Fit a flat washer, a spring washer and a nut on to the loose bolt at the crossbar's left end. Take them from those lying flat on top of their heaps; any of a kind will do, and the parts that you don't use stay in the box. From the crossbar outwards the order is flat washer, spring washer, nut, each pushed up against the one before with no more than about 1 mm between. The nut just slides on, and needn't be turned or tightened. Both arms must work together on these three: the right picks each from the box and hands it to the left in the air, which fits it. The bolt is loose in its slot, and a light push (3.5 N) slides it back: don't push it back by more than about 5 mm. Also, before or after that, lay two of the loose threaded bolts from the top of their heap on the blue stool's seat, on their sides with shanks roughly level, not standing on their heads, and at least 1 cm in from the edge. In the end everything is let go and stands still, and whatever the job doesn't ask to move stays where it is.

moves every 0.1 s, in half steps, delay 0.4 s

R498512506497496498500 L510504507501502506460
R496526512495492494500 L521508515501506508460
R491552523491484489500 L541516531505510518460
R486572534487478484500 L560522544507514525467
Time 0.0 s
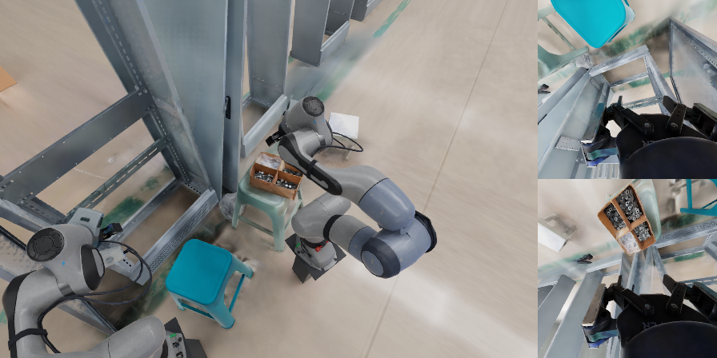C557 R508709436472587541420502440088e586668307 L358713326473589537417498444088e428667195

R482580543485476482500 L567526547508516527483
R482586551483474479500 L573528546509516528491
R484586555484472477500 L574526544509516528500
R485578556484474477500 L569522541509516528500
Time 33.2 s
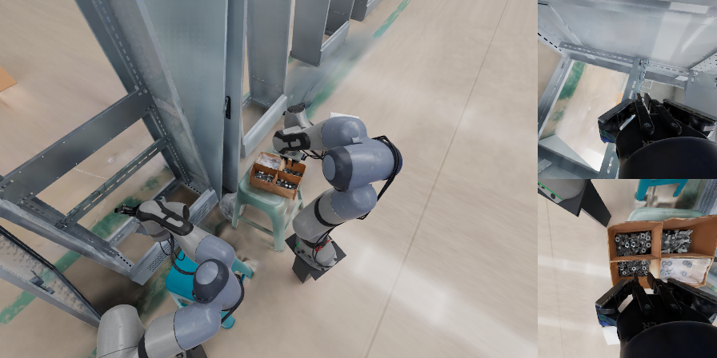C557 R527770446498600495408500539027e563642354 L323765376402519509479404481014e460714290

R522556518502498494500 L407508494490486515490
R520544517500500493500 L426506497490490515490e454530548
R515536513 L421508494491492513490e452530547
R511526512 L419510487492492511490
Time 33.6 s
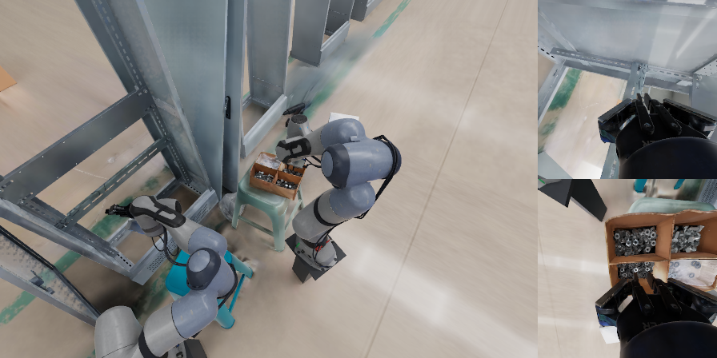C557 R528778445497600500408497539027e561642357 L312767375402518501482403481014e453715298

R508522513 L410512479492490511490
R505514513 L428506484495494511490
R504510512 L430508485495496511490
R503506509 L439510486495500511490e464530526
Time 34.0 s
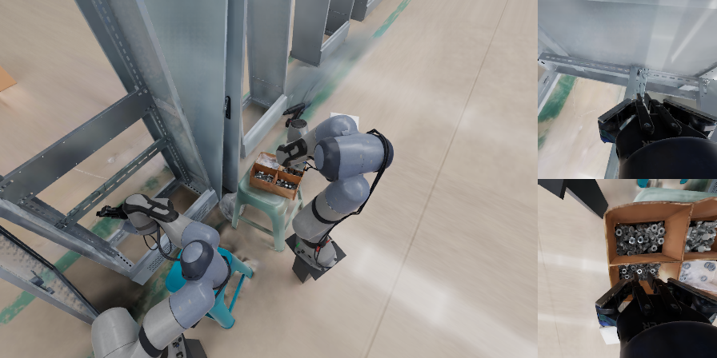C557 R530784446499600500408499538027e558642362 L301769373401516495485403483014e447718305

R502504511 L441510486496502509490e466526525
R502502511 L449510489497502508490
R502502511 L455508491495502507490
R502502511 L460504494495502507490
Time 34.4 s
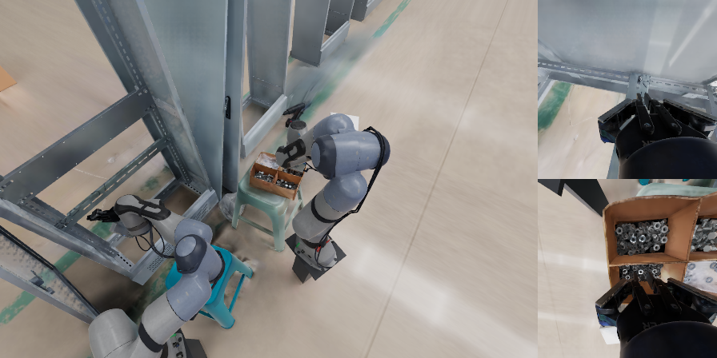C557 R531786446500600500408500538027e556642364 L291771369402515490487402484014e441719310

R502502511 L465502495495504507490
R502502511 L468502497497504508490
R503502509 L468502497496504509490e479514512
R503502509 L472500498496504509490e482510512
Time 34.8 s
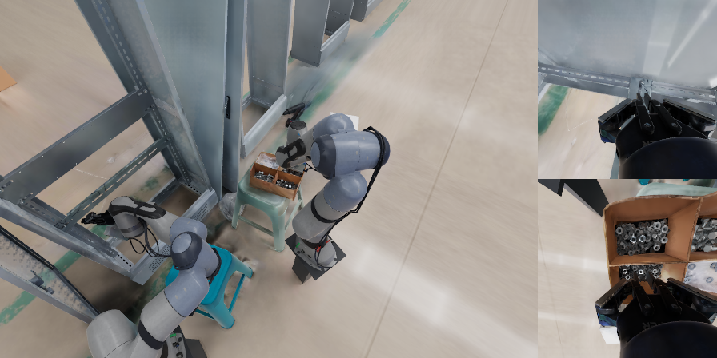C557 R531786446500600500408500538027e556642364 L285773366402515490487402484014e438720312

R501500508 L472502498497502508490
R501500508 L472504498
R501498508 L477502498
R501498508 L480502501
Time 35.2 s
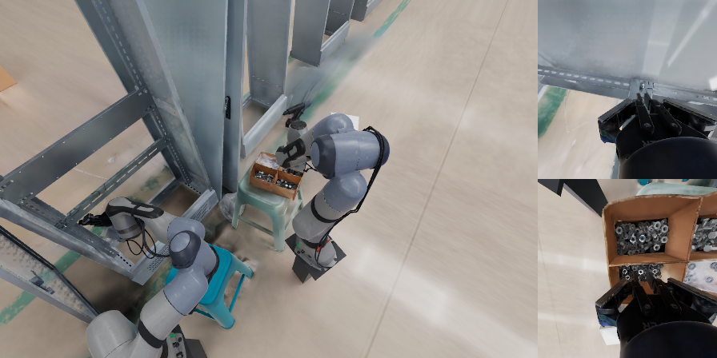C557 R531786446500600500408500538027e556642364 L283773365401513490489402485014e436721313

R501498508 L485500504
R501498508 L487500505
R501498508 L487500505
R500498507 L487500505
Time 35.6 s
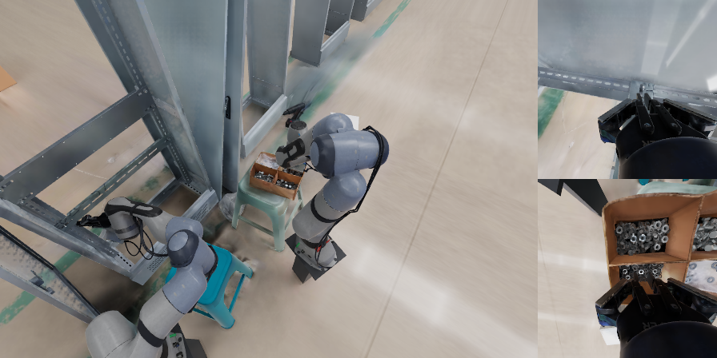C557 R531786446500600500408500538027e556642364 L281774364401513490489402484014e435721314

R500500503 L488500504
L488500504
L491500503
L492498504
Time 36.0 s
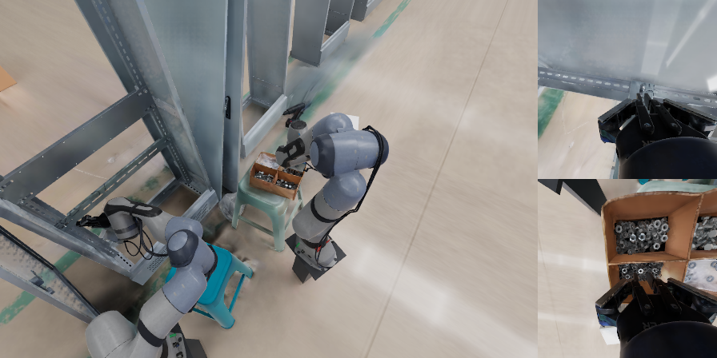C557 R531786447500600500408500538027e556642365 L281774364401513490489402485014e434721314

L495498504
L495498504
L496498502
L496498502
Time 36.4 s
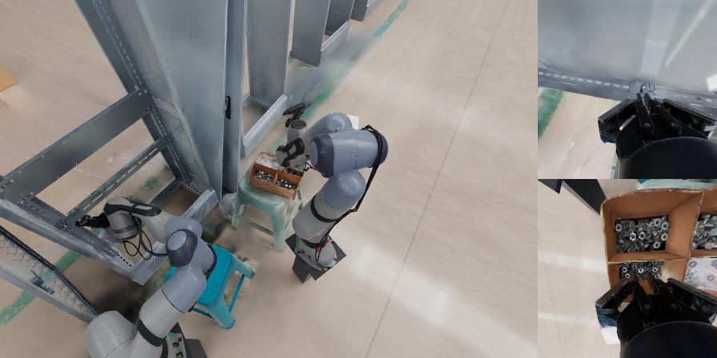C557 R531786447500600500408500539027e555642365 L280774364401512490489402485014e434721314

L496498502
L496496502
L496496502
L496496502
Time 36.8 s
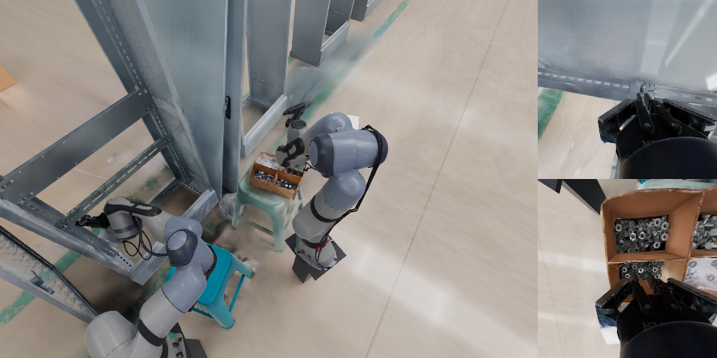C557 R531786447500600500408500538027e555642365 L279774364401512490490402486014e434722315

L496496502
L497496500
L497496500
L497496500
L499496502
L499496502
L499496502
L499496502
L499496502
L499496502
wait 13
R500504500 L496500495
R498508499 L492500490
R498514499 L487498481
R497520498 L479498471
R497526498 L476498464e489492505
R497532498 L474496460e489490505
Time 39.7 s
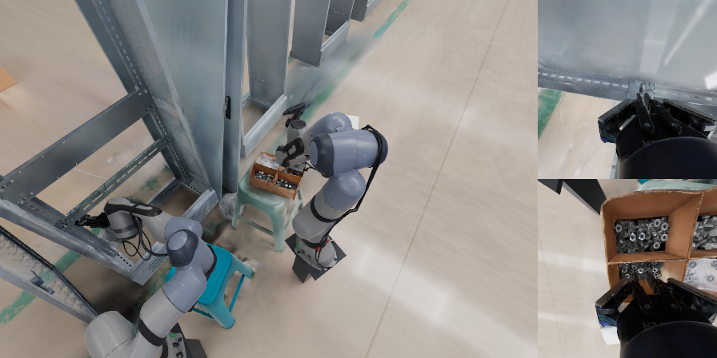C557 R531786447500600500408500539027e555642365 L279774364401511491491401486014e433722315

R498530499 L484498467
R498532499 L487498469
R498530499 L491498472
R497526500503494500500 L496498475
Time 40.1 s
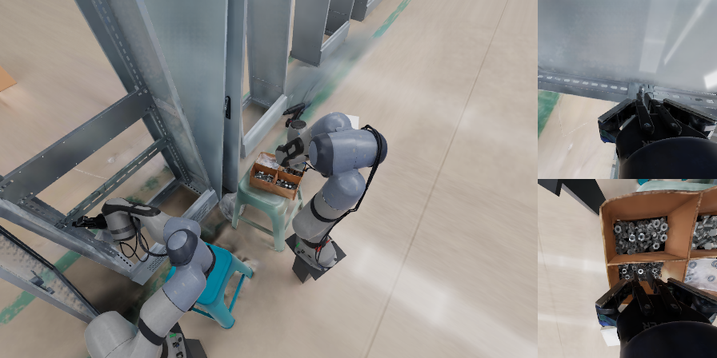C557 R530787447500600499408500540027e554642366 L276773362401509492492401486014e432723315

R500526500503494500500 L493500475
R500526500 L490500479e492482504
R500524500 L488500482e488480506
R498524499 L488500486
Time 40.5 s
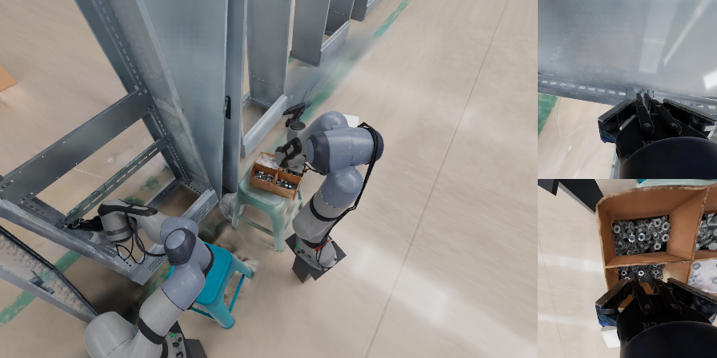C557 R530789447500600499408501540027e553642368 L273773359401510491491401486014e431723316

R498524499 L491502491
R501522498 L495502497502498494490
R501522498 L498502499502498494490
R501520498
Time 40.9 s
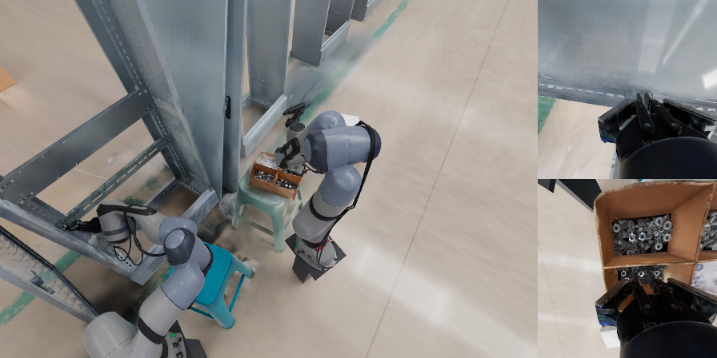C557 R530791447500600499408501539027e551642370 L272773358401509492493401487014e430723316

R501518498
R501516498 L500504500
R501516498 L500504500
R501514498 L500504500
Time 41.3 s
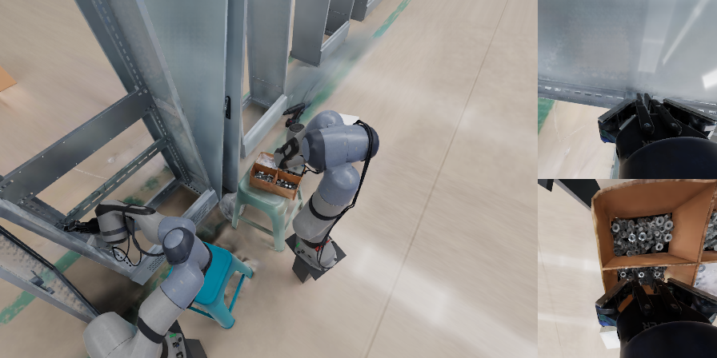C557 R530792447500600499408501539027e550642371 L271772357401509491492401486014e429723317

R501514498 L501504498
R501512498 L501504498
R501510498 L503504500
R501508498 L503504500
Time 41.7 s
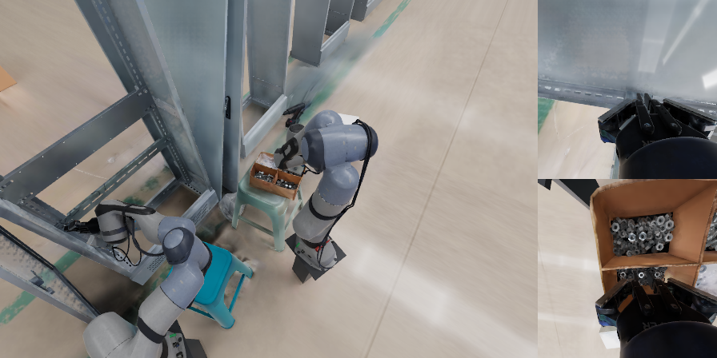C557 R530792447500600500408500539027e550642371 L271772357401509492492401486014e429723317

R501508498 L503504500
R502508497 L502504497
R502508497 L502504497
R502506497 L502504497
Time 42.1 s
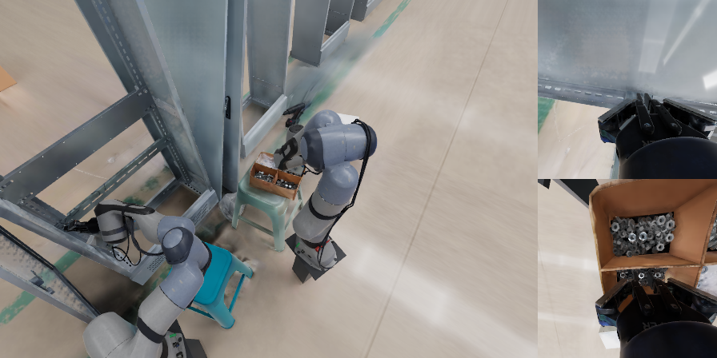C557 R530793447500600500408500538027e549642372 L271772357401509491492401486014e429722317

R502506497 L502504497
R502506497 L502504497
R502506497 L502504497
R501506498 L502506497
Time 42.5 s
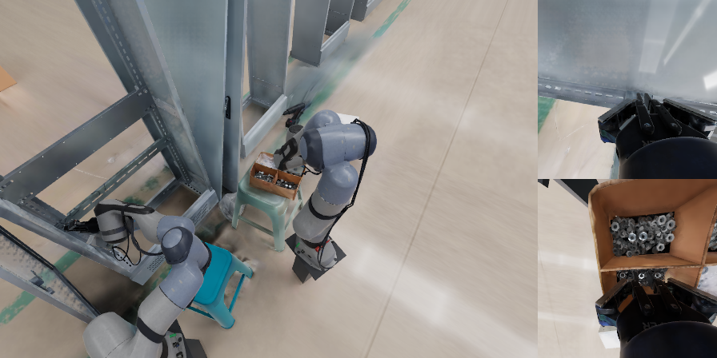C557 R530793447500600500408500538027e549643372 L271772358401510491491401486014e429721317

R501506498 L502504497
R503504500 L502504497
R503504500
R503504500
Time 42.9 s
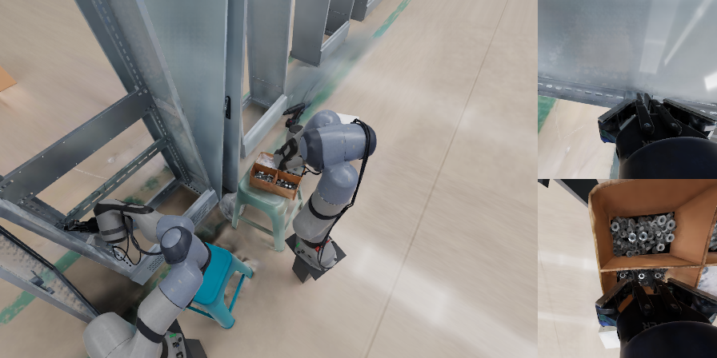C557 R530793447500600500408500538027e549643372 L271772358401511491490402485014e428720317

R503504500 L500500497
R503506500 L498500499
R503506500
R502506497
R502506497
R502506497
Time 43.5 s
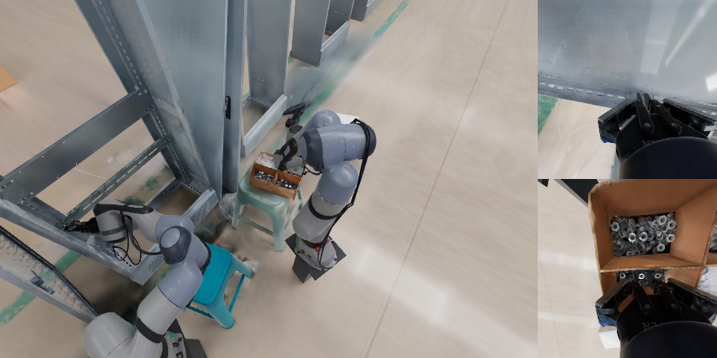C557 R530793447500600500407500538027e549643372 L271773357401512491490402485014e428720317

R502506497
R502506497
R502506497
R502506497
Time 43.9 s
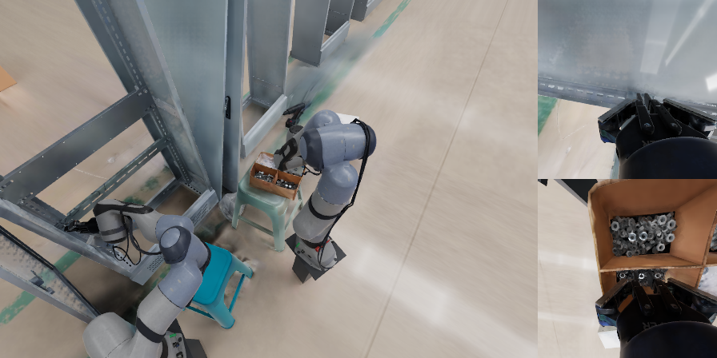C557 R530793447500600500407500538027e549643372 L271773357401512491490402485014e428720317

R502506497500500500473 L499498502
R502506497500500500473 L496498502
R502506497500500500474 L496498502
R505506493498500499489 L496498502
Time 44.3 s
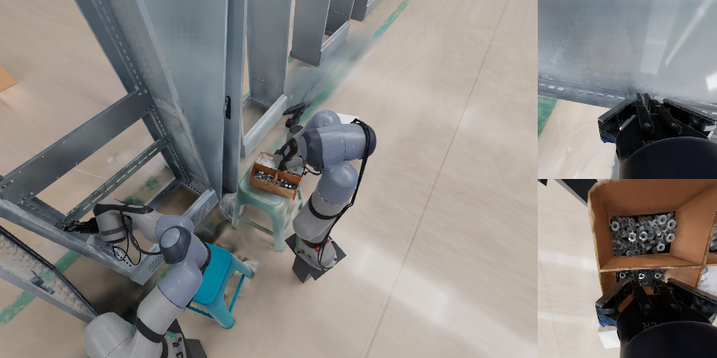C557 R530794447500600500407500538027e549643372 L271773357401512491490402486014e428720317

R506506495498500499490
R506506495498500499490
R506506495
R506506495
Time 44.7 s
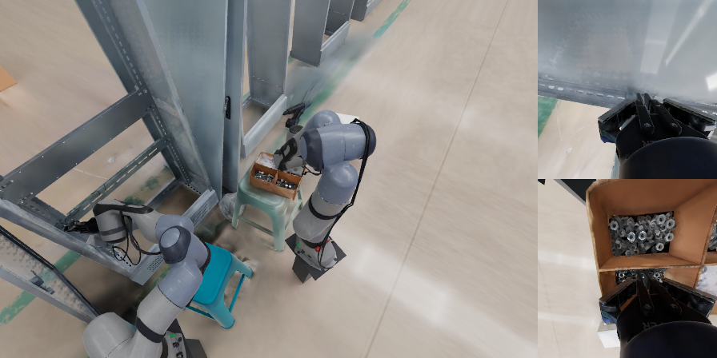C557 R530793448500600501407499538011e549643372 L270773357401512491490402486014e428720317

R506506495
R506506495
R505506493
R505506493 L499500502
R505506493
R506506495
R505506493
R505506493
R505506493
R506506495
R506506495
R505506493
R505506493 L499500502
R505506493
R506506495
R505506493
R506506495
R506506495
R505506493
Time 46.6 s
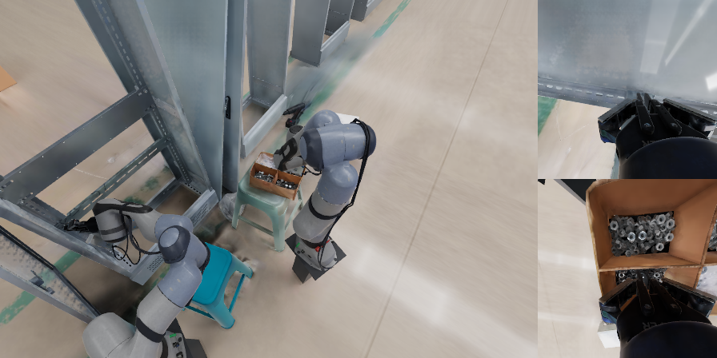C557 R530793448500600501407499538011e549643372 L270773358401511491490402486014e427720318

R505506493
R505506493
R505506493
R505506493 L497500500
R505506493
R505506493
R505506493
R505506493
R506506495
R506506495
R505506493
R505506493
R505506493
R505506493
R506506495 L499500502
R506506495
R505506493
R505506493
R505506493
R505506493
R505506493
R505506493
R506506495
R506506495 L497500500
R505506493
R505506493
R505506493
R505506493
R505506493
R505506493
R505506493
R505506493
R505506493
R505506493 L499500502
R505506493 L498500503
R505506493
R505506493
R505506493
R505506493
R505506493
R505506493
R505506493
R505506493
R505506493 L497500500
R505506493 L496500502
R505506493 L496500502
R505506493
R505506493
R505506493
R505506493
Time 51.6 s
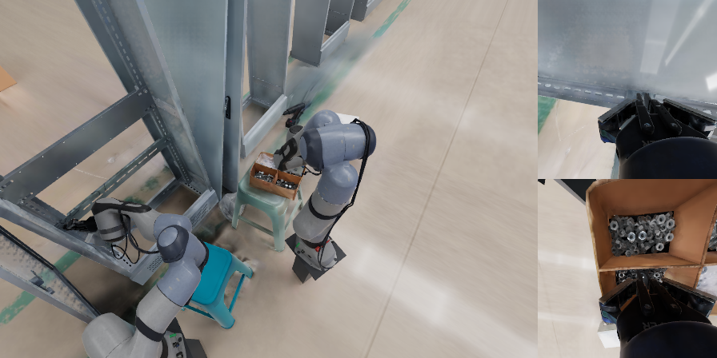C557 R530793448500600501407499538011e549643372 L269773359401511491490402486014e426720318

R505506493
R505506493
R505506493
R505506493 L497500500
R505506493 L496500502
R505506493 L496500502
R505506493
R505506493
R505506493
R505506493
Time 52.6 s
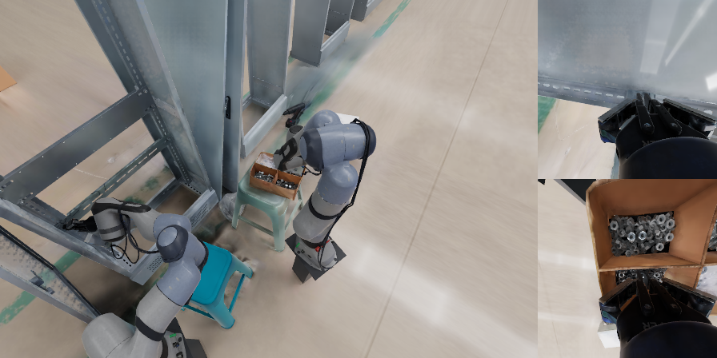C557 R530793448500600501407499538011e549643372 L268773359401511491490402486014e425720319

R505506493
R505506493
R505506493
R505506493 L500500500500500500514
R505506493 L500500500500500500512
R505506493 L500500500500500500512
R505506493 L500500500500500500505
R505506493
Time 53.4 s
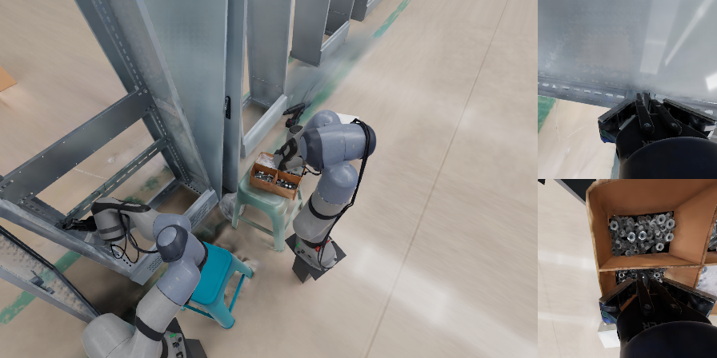C557 R530793448500600501407499538011e549643372 L268773359401511491490402486014e425720319

R505506493
R505506493
R505506493
R505506493
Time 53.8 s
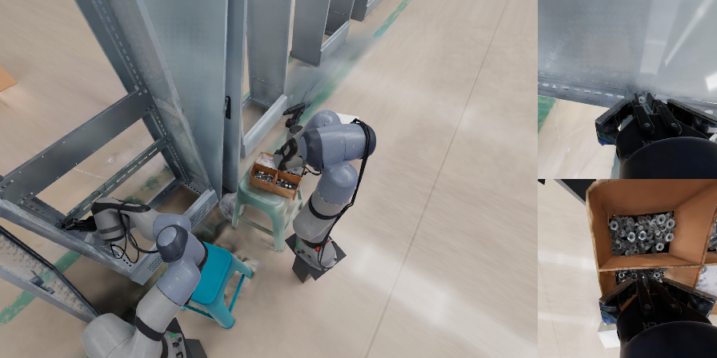C557 R530793448500600501407499538011e550642371 L268773359401511491490402486026e426720318

R505506493
R505506493
R505506493
R505506493
R505506493
R505506493
R505506493
R505506493
R505506493
R505506493
R505492493 L513500492
R505476493 L526500484
R506446495 L552492492
R506416495 L577484502
R506388499 L597476512
R491374499497504500490 L607474518
R479372492494504501490 L607476521502498494500
R468378487490504498490 L603478521501498491500
R477408494495504497490 L574488505501496488500
R465428488488506496490 L572490502502498487500
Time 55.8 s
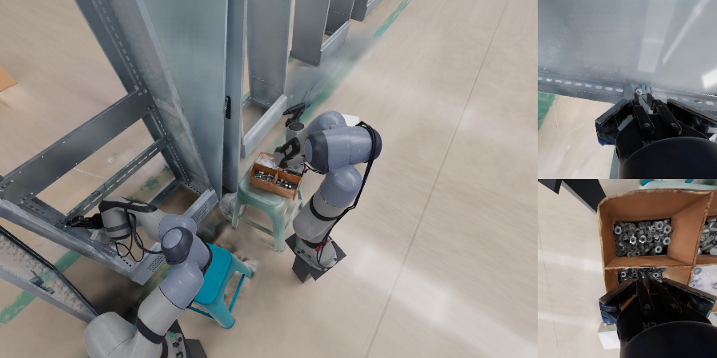C557 R529786446500600496407501537011e554642366 L277770364401507492494401486026e432719315

R450442480481508496490 L576490499502500487500
R435446471473510496490 L587488505502502487500
R445452484480508493490 L573492497501502488500
R445456488479508492490 L583490492502506490500
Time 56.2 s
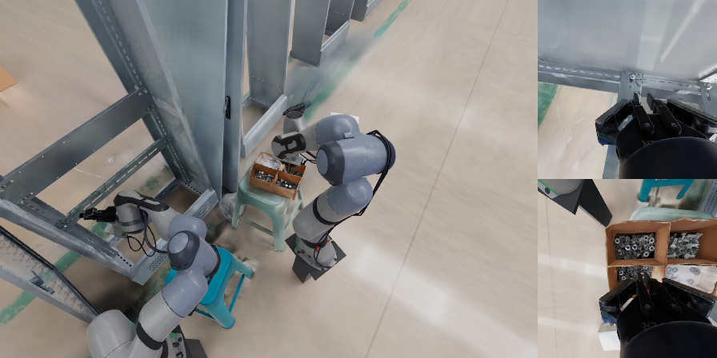C557 R525775443500600490407503536011e559642359 L289766371400507494494401486026e439714311

R443460487475508490490 L587490487504508488500
R434458483471508489490 L597486487505512489500
R447466495478508490490 L577488483505508489500
R445466495478508490490 L583490482506512487512
